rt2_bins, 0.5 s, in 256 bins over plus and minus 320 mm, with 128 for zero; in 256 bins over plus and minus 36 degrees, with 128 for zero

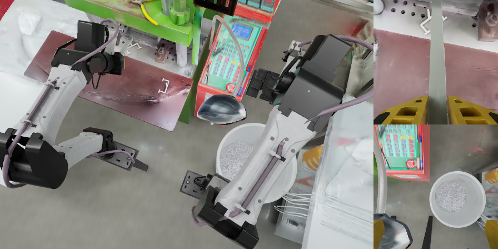R 278 -243 306, 47 -1 -88, 1 -100 2, 94. L 278 257 150, 53 12 -84, 21 -98 -1, 15. Camera -20 -116 827, 25 10 -96, 36 -93 0

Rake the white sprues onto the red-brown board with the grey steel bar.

0 128 128 128 128 128 128 0 129 129 122 123 144 128 255
